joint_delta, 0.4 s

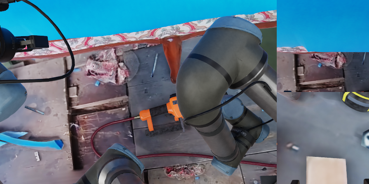R joints -39 -148 -143 44 79 24, 408 -93 54, 42 18 -89, 41 -91 1, 72. L joints -46 -55 -109 -85 71 39, 381 365 654, 49 0 -87, 1 -100 0, 87. Camera -1 -11 1228, 37 16 -92, -2 -98 -18

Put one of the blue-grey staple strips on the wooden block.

R351661406425612336451
